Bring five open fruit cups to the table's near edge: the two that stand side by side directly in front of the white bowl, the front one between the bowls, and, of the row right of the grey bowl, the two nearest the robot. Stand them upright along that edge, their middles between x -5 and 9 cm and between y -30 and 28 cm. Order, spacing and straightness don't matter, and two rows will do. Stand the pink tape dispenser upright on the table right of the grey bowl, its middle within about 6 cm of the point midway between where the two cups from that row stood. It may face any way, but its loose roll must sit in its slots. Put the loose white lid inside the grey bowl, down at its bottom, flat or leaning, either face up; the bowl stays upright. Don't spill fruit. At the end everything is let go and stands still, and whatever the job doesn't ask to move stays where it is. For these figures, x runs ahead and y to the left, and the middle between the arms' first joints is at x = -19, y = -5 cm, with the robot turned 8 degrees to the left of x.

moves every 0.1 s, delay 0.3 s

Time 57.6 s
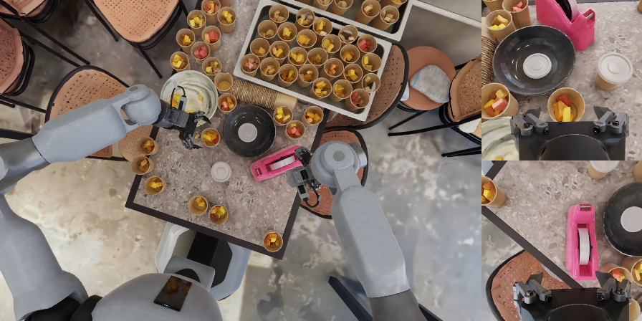C587 R547716252500600499462501592088e567607173 L468740284546587484467500406089e361642250

L503506499
L505511498
L506514498
L506513498
L505511498
L503507499
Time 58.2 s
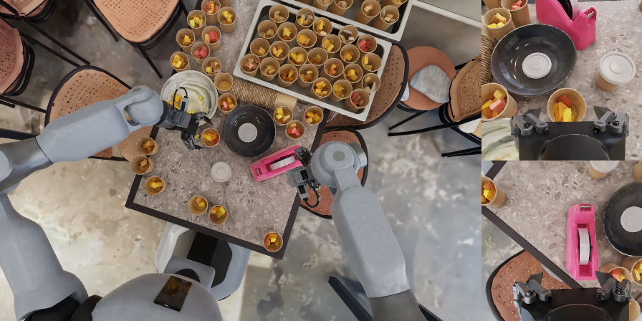C587 R547716252500600499462501592088e567607173 L469743284546587484467500406089e362644250

L503507499500500500494
L503508499500500500494
L503508498500500500490
L502506499500500500488
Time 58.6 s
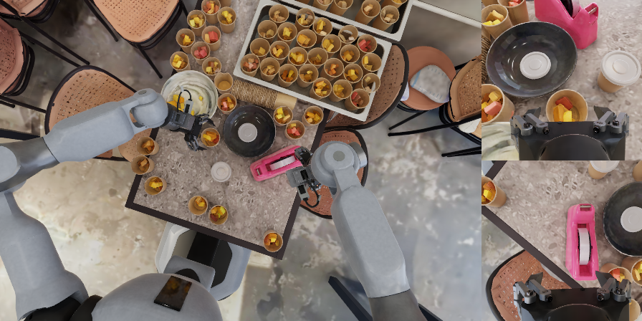C587 R547716252500600499462501592088e567607173 L471746284546587484467500406089e364646251

L501504499500500500488
L501502500500500500488
L500501500500500500488
L500499500500500500488
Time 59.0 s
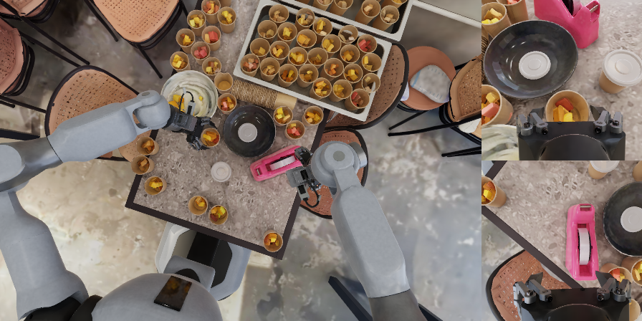C587 R547716252500600499462501592088e567607173 L472748283546587484467500406078e365647252

L500497500500500500488
L499492499500500500494
L498487498500500500494
L498484499500500500494
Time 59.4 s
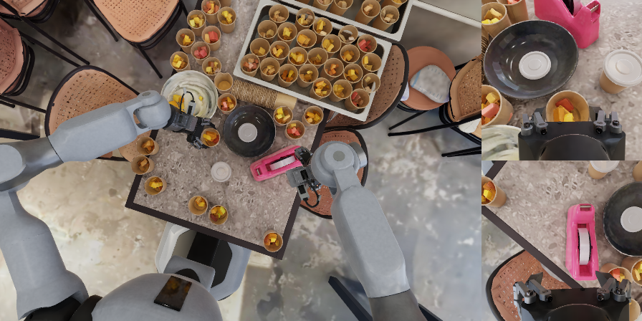C587 R547716252500600499462501592088e567607173 L473749283546587484467500406068e365647252

L499485499500500500504
L500491499
L499497499
hold
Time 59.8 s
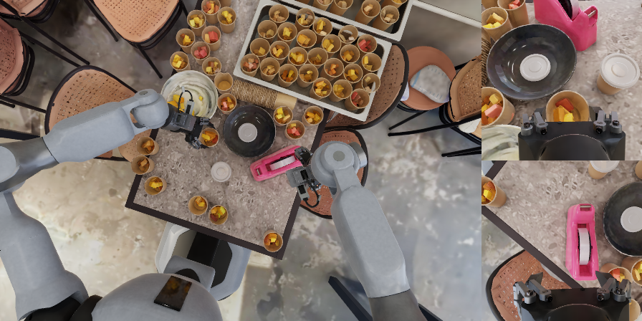C587 R547716252500600499462501592088e567607173 L472745283545588484467500406068e364645251

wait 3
L495500488500505500500e495499498
L481503457500518500500e484498492
L461506420500533500500e470496484
L443507394499542500500e461496477
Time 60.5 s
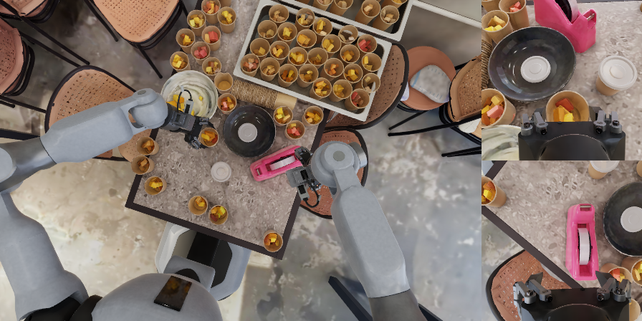C587 R547716252500600499462501592088e567607173 L471743282545588484465500406068e362644250

L434504388499545500500e460496474
L438501404499540500500e467497476
L459498438499526500500e479499484
L483499474499511500500e492500493
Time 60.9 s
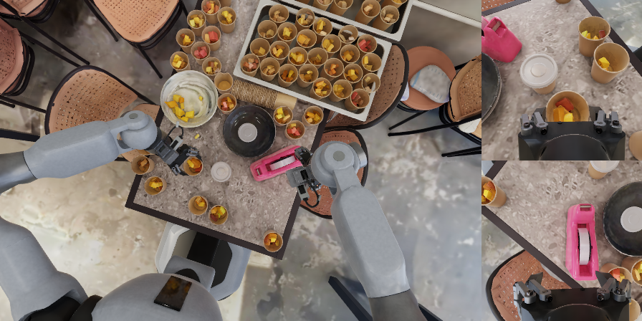C587 R547716252500600499462501592088e567607173 L453745250532588465425501433068e352642244

L497500494
hold
hold
hold
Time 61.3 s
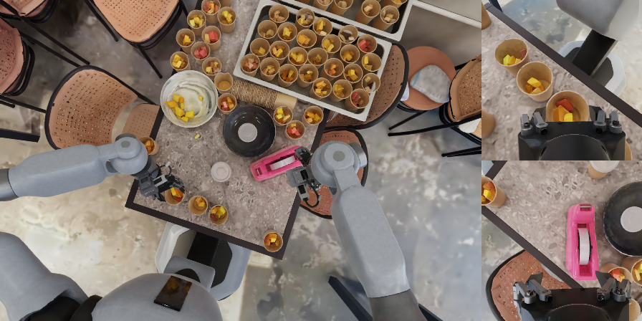C587 R547716252500600499462501592088e567607173 L439744229520587456409500460068e343642238

L499505497
L499508493
L499509490
L499506493
L499506497
L500507499
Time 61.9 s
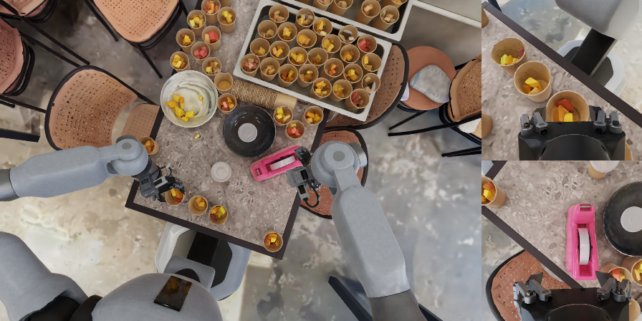C587 R547716252500600499462501592088e567607173 L439746228520588456408500460068e343642238

L500505499500499500522
L500502500500500500522
L500500501500500500517
L500500501500500500505
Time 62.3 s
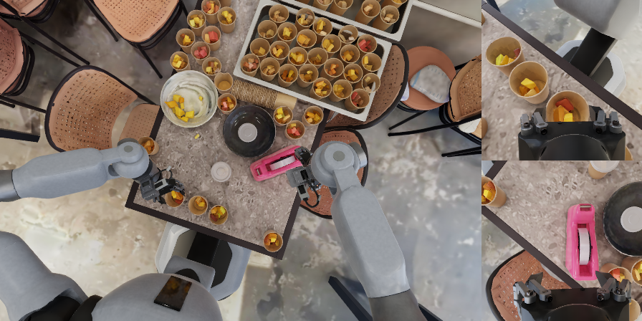C587 R547716252500600499462501592088e567607173 L438748226520587456408500460068e343643238

L499494503
L497489506
L498486508
L498487509
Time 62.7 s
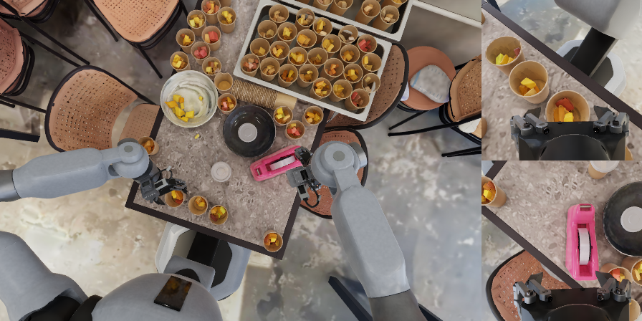C587 R547716252500600499462501592088e567607173 L438749226519587456408500460089e343643238

L498486509
L499491507
L501496504
hold
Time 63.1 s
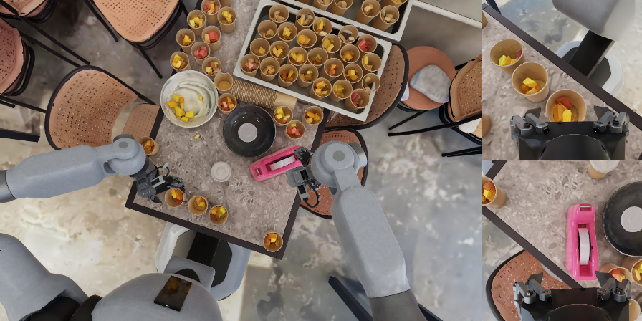C587 R547716252500600499462501592088e567607173 L437744228519587455408500460089e342642237

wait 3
L490491505e494493494
L471470516500500501500e483481481
L459455522e475475470
L468461520e478482473
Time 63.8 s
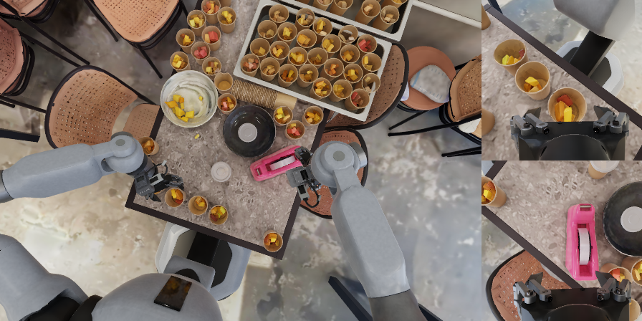C587 R547716252500600499462501592088e567607173 L436741230520587455408500460089e341640236

L485483509e489492486
L496497501
hold
hold
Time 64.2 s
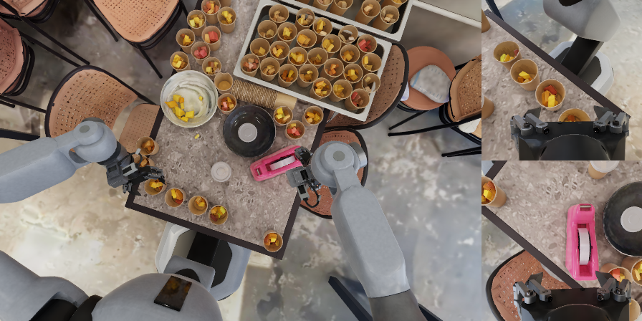C587 R547716252500600499462501592088e567607173 L424727236519588456408499460089e334634228

hold
hold
hold
hold
hold
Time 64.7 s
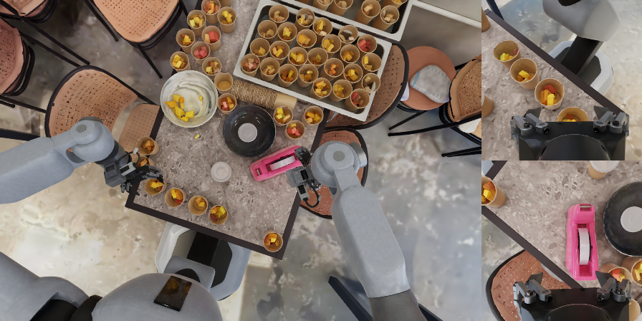C587 R547716252500600499462501592088e567607173 L423727237519588456408499460089e333633227

hold
hold
hold
hold
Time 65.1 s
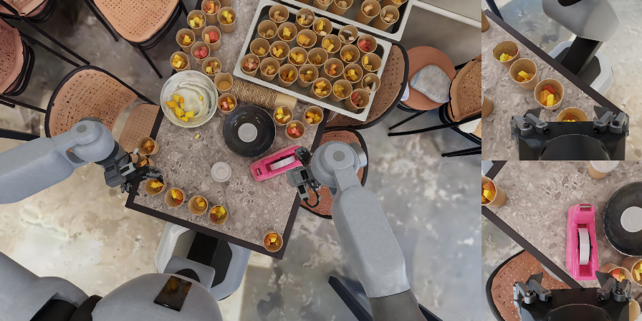C587 R547716252500600499462501592088e567607173 L423727236519588456408499460089e333633227

hold
hold
hold
hold
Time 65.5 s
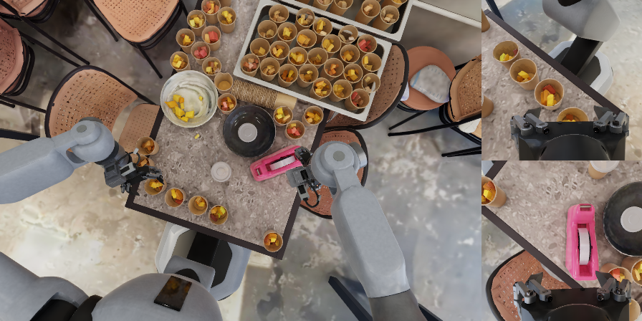C587 R547716252500600499462501592088e567607173 L423727236519588456408499460089e333633227

hold
hold
hold
hold
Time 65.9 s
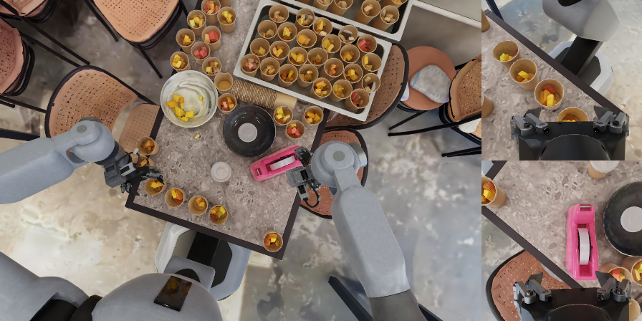C587 R547716252500600499462501592088e567607173 L423727236519588456408499460089e333633227

done
